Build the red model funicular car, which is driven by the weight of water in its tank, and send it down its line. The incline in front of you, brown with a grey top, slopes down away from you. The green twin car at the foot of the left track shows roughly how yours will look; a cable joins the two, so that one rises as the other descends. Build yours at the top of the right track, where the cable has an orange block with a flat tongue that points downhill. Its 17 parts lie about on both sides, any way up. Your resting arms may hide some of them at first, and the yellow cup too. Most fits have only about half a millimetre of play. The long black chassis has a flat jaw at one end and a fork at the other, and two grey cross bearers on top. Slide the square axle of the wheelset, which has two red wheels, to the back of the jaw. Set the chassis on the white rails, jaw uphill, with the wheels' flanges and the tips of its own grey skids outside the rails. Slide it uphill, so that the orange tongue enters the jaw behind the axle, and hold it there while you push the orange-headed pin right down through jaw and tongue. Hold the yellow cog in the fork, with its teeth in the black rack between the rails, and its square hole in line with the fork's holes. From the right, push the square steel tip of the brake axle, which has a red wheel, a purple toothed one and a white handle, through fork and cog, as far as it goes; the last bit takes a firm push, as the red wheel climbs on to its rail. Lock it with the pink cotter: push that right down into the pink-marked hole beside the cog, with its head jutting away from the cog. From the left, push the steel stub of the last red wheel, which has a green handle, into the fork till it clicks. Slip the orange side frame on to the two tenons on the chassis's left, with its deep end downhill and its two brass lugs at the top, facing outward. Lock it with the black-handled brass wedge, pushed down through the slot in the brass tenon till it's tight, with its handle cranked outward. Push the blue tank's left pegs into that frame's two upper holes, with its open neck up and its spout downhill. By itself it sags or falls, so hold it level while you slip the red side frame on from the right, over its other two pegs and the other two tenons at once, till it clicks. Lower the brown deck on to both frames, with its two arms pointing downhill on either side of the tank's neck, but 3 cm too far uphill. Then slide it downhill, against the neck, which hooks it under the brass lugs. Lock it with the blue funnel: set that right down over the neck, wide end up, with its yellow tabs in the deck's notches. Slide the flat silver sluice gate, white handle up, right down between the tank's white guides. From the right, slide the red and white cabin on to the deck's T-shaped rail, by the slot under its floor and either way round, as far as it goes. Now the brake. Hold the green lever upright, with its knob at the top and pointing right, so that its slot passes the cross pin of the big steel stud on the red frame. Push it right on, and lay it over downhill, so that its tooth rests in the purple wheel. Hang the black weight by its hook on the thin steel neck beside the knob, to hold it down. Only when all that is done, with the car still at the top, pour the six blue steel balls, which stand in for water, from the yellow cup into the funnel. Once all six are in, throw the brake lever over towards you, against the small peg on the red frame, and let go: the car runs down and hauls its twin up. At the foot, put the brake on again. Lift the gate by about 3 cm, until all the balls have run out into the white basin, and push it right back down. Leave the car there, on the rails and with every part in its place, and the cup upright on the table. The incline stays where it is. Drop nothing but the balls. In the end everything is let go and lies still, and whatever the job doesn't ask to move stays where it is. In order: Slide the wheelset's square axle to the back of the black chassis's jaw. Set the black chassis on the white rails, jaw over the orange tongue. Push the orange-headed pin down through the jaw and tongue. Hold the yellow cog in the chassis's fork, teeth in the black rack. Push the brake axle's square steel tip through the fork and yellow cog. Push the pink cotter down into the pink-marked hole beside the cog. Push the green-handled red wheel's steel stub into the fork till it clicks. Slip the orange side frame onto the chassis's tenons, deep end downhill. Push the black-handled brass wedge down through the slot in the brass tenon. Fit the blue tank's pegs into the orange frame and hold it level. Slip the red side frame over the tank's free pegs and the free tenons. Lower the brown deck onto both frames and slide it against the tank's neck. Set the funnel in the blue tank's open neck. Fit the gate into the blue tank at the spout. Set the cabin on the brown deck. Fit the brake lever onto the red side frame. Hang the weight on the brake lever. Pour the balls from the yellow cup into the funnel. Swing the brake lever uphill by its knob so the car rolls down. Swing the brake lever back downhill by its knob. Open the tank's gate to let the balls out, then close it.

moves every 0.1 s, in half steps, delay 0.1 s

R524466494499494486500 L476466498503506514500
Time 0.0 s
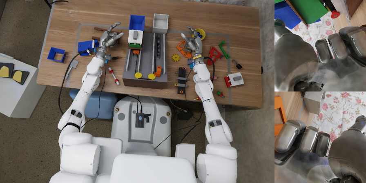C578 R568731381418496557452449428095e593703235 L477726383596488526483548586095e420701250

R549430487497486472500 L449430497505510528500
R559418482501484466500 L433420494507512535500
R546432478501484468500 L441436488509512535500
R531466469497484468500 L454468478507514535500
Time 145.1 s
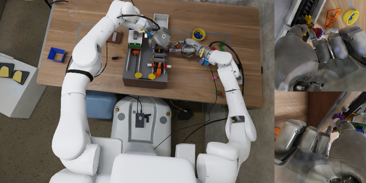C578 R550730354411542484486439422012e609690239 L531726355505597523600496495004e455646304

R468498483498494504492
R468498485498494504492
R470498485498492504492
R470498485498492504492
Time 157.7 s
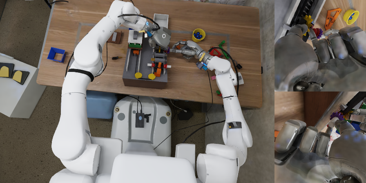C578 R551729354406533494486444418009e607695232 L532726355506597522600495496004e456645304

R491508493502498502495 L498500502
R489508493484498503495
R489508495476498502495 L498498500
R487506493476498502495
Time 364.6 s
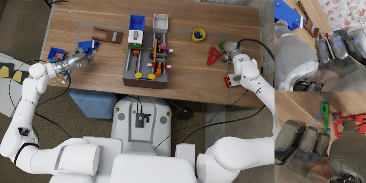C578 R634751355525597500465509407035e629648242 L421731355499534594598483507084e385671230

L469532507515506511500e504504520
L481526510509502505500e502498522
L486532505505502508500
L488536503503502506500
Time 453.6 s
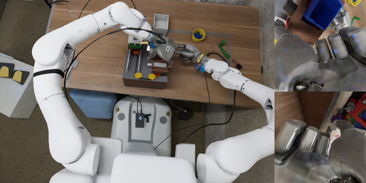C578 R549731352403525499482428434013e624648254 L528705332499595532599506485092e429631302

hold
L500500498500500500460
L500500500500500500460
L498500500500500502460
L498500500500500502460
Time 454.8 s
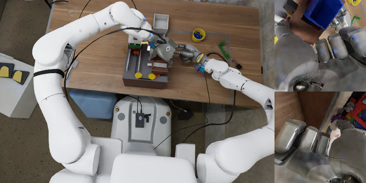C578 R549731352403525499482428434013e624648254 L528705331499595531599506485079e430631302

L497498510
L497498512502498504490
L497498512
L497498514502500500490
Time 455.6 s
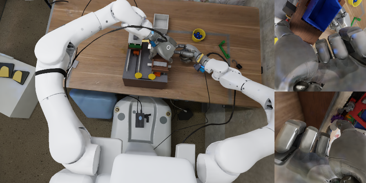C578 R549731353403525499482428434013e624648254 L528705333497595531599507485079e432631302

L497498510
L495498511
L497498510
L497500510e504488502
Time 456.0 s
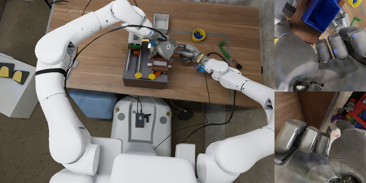C578 R549731353403525499482428434013e624648254 L528705334497595531599507486079e432630303

L499500510
L499498510
L499498508
L497498508
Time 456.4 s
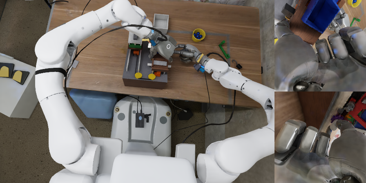C578 R549731353403525499482428434013e624648254 L528705334497595531599507485079e432629303

L497498508
L499498508
L499498508
L497498508
L497498508
L499498508
L499498508
L497498508
L497498508
L497498508
L497498508
L497498508
L499500508
L498500504
L498500502500500502490
L500500500
L500500498498502502490
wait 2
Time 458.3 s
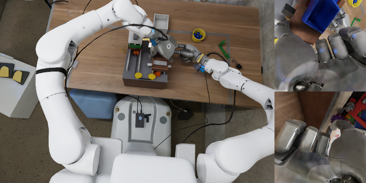C578 R549731353403525499482428434013e624648254 L528705334497595531599508485079e433629303

hold
hold
L498500498500500500520
L498500498500500500520
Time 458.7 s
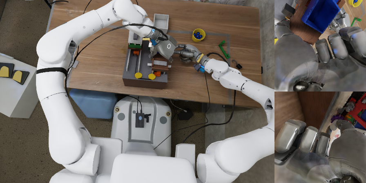C578 R549731352403525499482428434013e624648254 L528705334497595530598508485079e434629303

L500500500500500500517
L502500496
L504500496
L503500494
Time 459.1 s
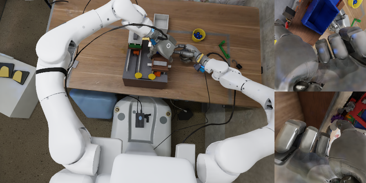C578 R549731352403525499482428434013e624648254 L528705335496595531598509485092e433629303

L503500494
L503500494
L503502494
L503502494
L504500496
L504500496
L501502494
L502502496
L502500496
L502500496
L502502496
L502502496
L504500496
L502500496
R500500500500500500518 L502502496
R500500500500500500518 L502502496
R500500500500500500515 L502500496
L502500496
L502502496
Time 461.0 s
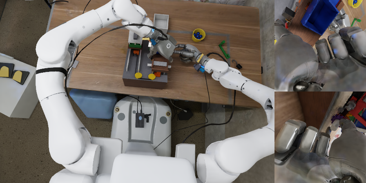C578 R549731353403525499482428434025e624648254 L528705335496595531598509485092e433628303

L502502496
L502500496
L502500496
L502502496
L502502496
L502500496
L502500496
L502502496
L502502496
L504500496
L502500496
L502502496
L502502496
L504500496
L502500496
R518496500 L503474488
R534492501 L504446478
R543490504 L475446490502494502495
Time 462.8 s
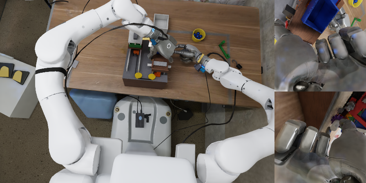C578 R550730352403525499482427434026e625648254 L528702333496595530599509485092e432627302

R538490502 L442464507507486505495
R530492501 L435482514507484505500
R518496502 L437486510504486504494
R508498501 L433490510502484504494
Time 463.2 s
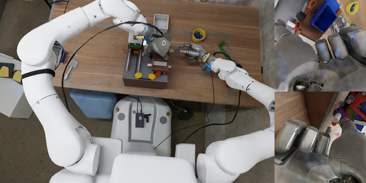C578 R557729352403525499482428434026e626647252 L518695334491594533599512494088e423622299

L427490515505480506500
L451494511502486504500
L451494509502488502493
L441496510502486504493
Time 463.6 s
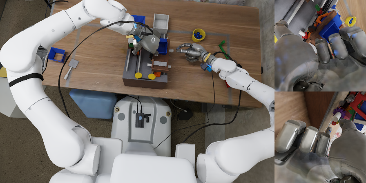C578 R557728353403525499482428433026e626647251 L506694337484593534599515505081e414621294

L427494515505482506500
L451494509504486502500
L451496509502486502493e463512473
L441500510502484504493e463514471
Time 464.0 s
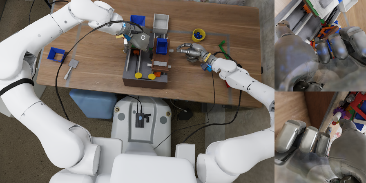C578 R557728353403525499482428434026e626647251 L494693340478591535597518516074e406620288

L429502513504482504500
L452502504502488502500
L453504508502488504493
Re497492508 L443506511502484504493
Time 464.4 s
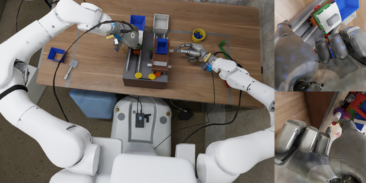C578 R557728353403525499482428434026e626646251 L483693342471589534594520526067e399622283

Re497492508 L429508515505480506500
L449506509502486504500
L452508506502488502494
R496498502 L443512509504486504494
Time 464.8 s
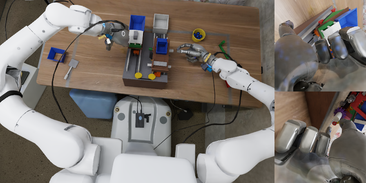C578 R558729352403525499482427434026e626646252 L471694345465588533590523536060e394623277

L429518515505482506500
L452514506502486502500
L452516506502486502494
L442522507502486504494
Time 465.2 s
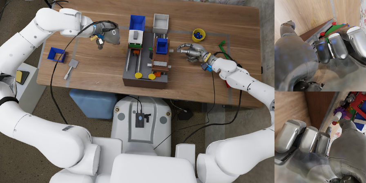C578 R558729353403525499482428434026e626646252 L460696348459585532586524546054e390625272

L431528511503482506500
L454522506500488504500
L456524504500488502494
L447528509502486504494
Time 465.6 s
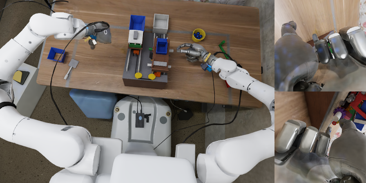C578 R558728353403525499482428434026e626646252 L449699350453583530580525554047e388627267

L431534511502482504500
L456526504500488502500
L456528506502486502494
L449534509502486504494
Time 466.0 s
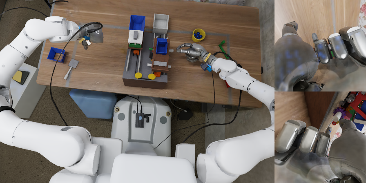C578 R557728353403525499482428434026e626645252 L438704353448581527574526563041e386629263

Re497492508 L434542508502484504500
Re497492508 L456532504500488502500
R504502500 L456532504500488502494
R506502501 L451538509502486504494
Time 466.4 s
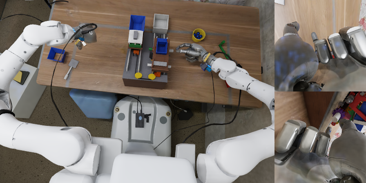C578 R557728352403525499482428433026e625645253 L428709355444579524567526570035e384631260

L436546508502482504500
L458536502500488502500
L458536502500488502495
L453540508502488502495
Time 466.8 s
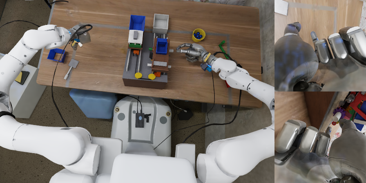C578 R557728353403525499482428434026e625645253 L418716357439577520559527576029e384632259

L438550508502484504500
L458538502500488502500
L460540502500488502500
L453544508502488504500
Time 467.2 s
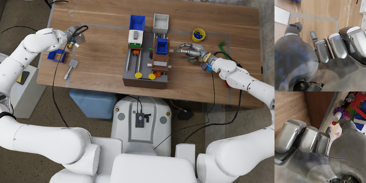C578 R557728353403525499482428434026e625645253 L408722360436575517552526582025e383634258

L440552508503486506500
L462540502500490502500
L462540502500490502500
L455544508502488504500
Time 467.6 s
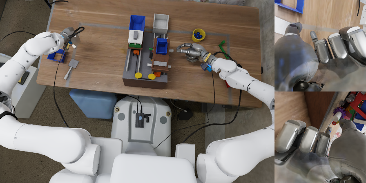C578 R557728353403525499482428434026e625645253 L398729362433573513544525586025e384636259

L446552507502486504500
L462542502500490502500
L470536501500492502500
L472532505500492502500
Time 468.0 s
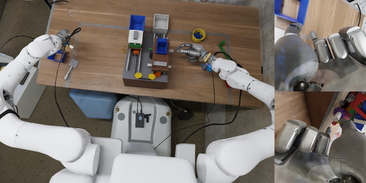C578 R557728353403525499482428434026e625644253 L389736364430571509536524590025e384638260

L474530502500492502500
Re497492508 L480526500500494502500
Re497492508 L486522501
L488520501500496500500
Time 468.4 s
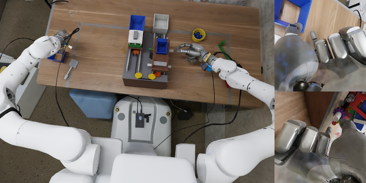C578 R557728353403525499482427434026e625644254 L384741365429570506532524592025e385639262

L490516501
L492516499
L492516499500498500500
L490514499500496502500
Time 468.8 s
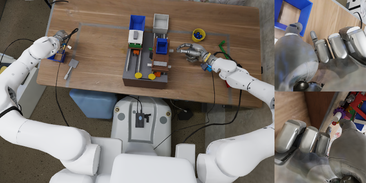C578 R557728352403525499482428434026e625643254 L381743366428570505529524593025e386640263

L496512498
L500508498
L502506498
L504506498
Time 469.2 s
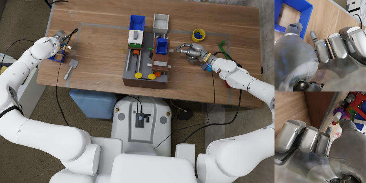C578 R557728353403525499482428434026e625643254 L380744366428569504528524593025e386641264

L504506498
L504506498
L504504498
L504504498
L504504498
L504504498
L504504498
L504504498
L504504500
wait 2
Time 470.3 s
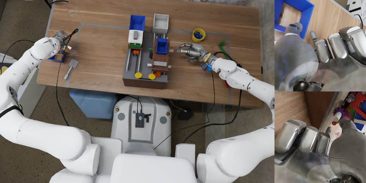C578 R557728353403525499482428434026e625643254 L380745365428569504528524593025e386641264

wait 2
L490510501
L482518502
L480520500
L482518502500498502500
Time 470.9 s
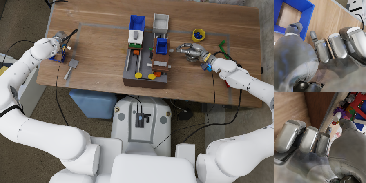C578 R557728353403525499482428434026e625643254 L379747366428570504528524593025e387641265

L486514503
L488514501
L488512499
L490510499
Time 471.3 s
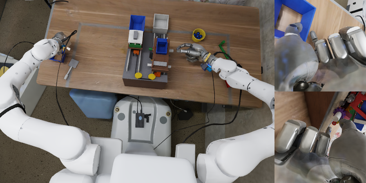C578 R557728353403525499482428434026e625643254 L377749366428569504528524593025e387643266

L490508501
L490510503
L492506501
L494504499
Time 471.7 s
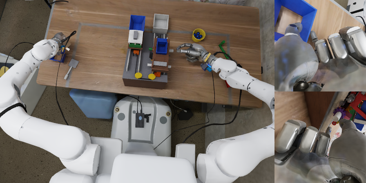C578 R557728353403525499482428434026e625643254 L375751367428569504528524593025e388643267

hold
hold
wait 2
L500500500500498500476
L500500500500498500476
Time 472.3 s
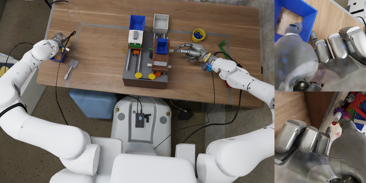C578 R557728353403525499482428434026e625643254 L375751366428569504527524593014e388643267

hold
hold
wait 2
L502484500
L502470500
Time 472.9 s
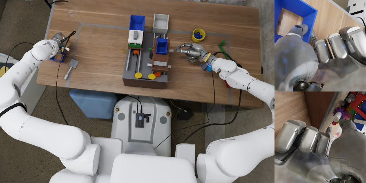C578 R557728353403525499482428434026e625643254 L374751366428569503527524593001e388643267

L500458502
L497452506
L497466506
L497482506
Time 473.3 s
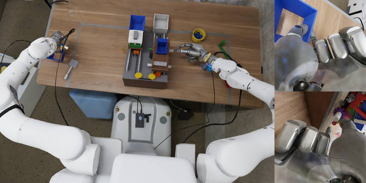C578 R557728353403525499482428434026e625643254 L375745366428569503527524593001e387641265

L496494502
L496494502
L496494502
L496494502
L496494502
L496494502
L496496502
hold
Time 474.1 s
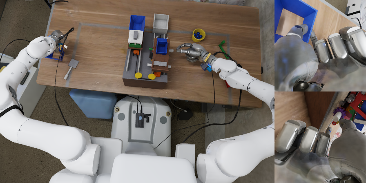C578 R557728353403525499482428434026e625643254 L375744366428569503527524593001e386641264

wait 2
R497490490492498499500 L522480498500506496500
R496480480484496498500 L546462494499510492500
R496468478482496496500 L562450496499512492500
R497472488488496497500 L542462500499506494500
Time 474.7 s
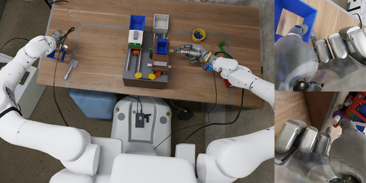C578 R557727350404527496481423439026e626640253 L380740365430571505532524592001e385639262

R495472486488496499500 L544464500499508494500
R496474478484496498500 L550458493499510494500
R496470476480496496500 L564452494499512492500
R495474486488496497500 L542464500501508494500
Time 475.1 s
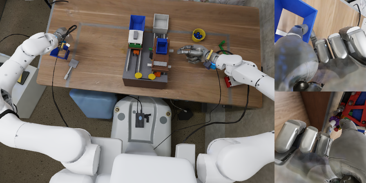C578 R557723346404528490481417448026e627635251 L389733364433574509538524589001e384637260

R495472488488496497500 L542464498499508494500
R496476478484496498500 L549460491497510494500
R496468478482496498500 L564450496499514492500
R497476486488498497500e496468504 L544464500501510494500
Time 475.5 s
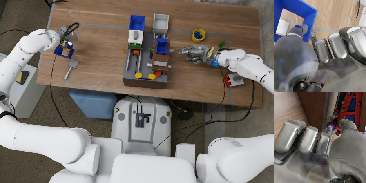C578 R556718343405529484480412457026e627630250 L399726362437577512545524586001e384635258

R497478486488496497500e493466509 L542466498502510496500
R496478478484496496500 L551464491500512496500
R498472478480496496500 L566454494499514494500
R497476486488496497500 L544466498500508496500
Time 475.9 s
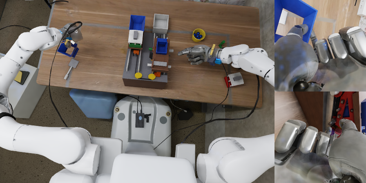C578 R555714339406528479479408467026e626624252 L408719361441579516552522582001e383633258

R500488498 L542466498500510496500
L554464493500514496500
L568456494499516494500
L548468497500510496500
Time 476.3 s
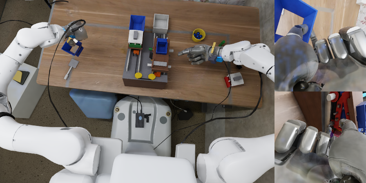C578 R555712338407529477479407469026e625622252 L418712360445581520559521578001e383632258

L548468497500512498500
L558466493500514498500
L572458493500518496500
L548470497500512498500
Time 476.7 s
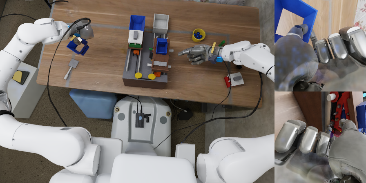C578 R555712338407529477479407470026e625622252 L428706358448582524566521572001e384630260

L548472497502512498500
L558472493500514498500
L573464489500518496500
L550474495500514498500
